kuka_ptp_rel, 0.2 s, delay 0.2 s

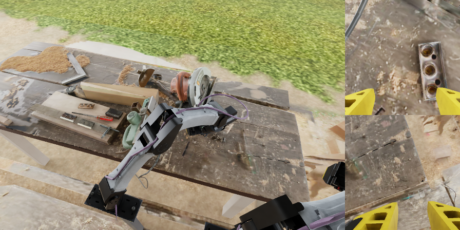R joints -56 77 84 -74 -18 -36, 203 -436 266, 47 -13 -87, -27 -96 -1, 29. L joints -41 136 112 -65 -35 -74, 408 -4 61, 39 42 -82, 58 -80 -14, 62. Camera -107 -44 777, 60 19 -78, 30 -95 0

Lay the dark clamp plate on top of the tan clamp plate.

R: GRIP(29.4)
L: PTP_REL {A1 -0.44, A2 1.31, A3 1.68, A4 -0.67, A5 0.00, A6 -0.69}
L: GRIP(60.9)
